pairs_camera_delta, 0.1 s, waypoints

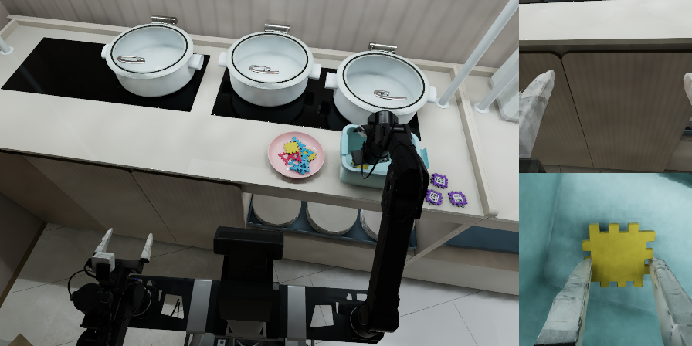R 341 -31 1019, -4 28 96, 99 -11 7, 45. L -345 166 810, 8 -82 57, 99 11 2, 99. Camera 894, 1 -52 -85

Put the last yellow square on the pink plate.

R: position x=+0 y=-32 z=-49 rotation rx=+6.1 ry=+1.6 rz=+0.8 grip=-6
